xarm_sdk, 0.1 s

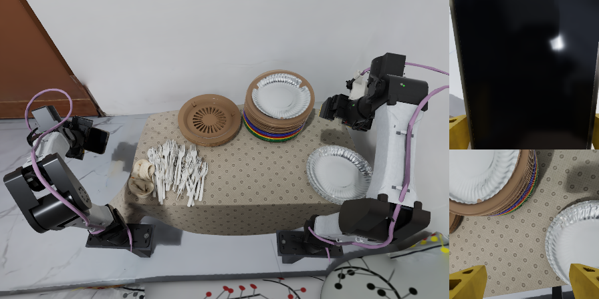R 288 -336 622, 47 11 -87, -18 -96 -22, 63. L 307 484 437, 60 18 -78, 79 -25 55, 86. Camera -172 -28 1167, 53 1 -85, 4 -100 1
right.set_servo_cartesian([287.6, -336.1, 621.7, -165.8, -25.5, -16.8])
right.set_gripper_position(565)
left.set_servo_cartesian([307.5, 484.3, 437.4, 144.6, -16.8, 84.3])
left.set_gripper_position(776)

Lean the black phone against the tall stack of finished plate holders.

right.set_servo_cartesian([287.1, -322.4, 611.6, -159.7, -19.9, -23.4])
right.set_gripper_position(527)
left.set_servo_cartesian([315.2, 450.4, 477.0, 135.6, -18.6, 85.6])
left.set_gripper_position(596)
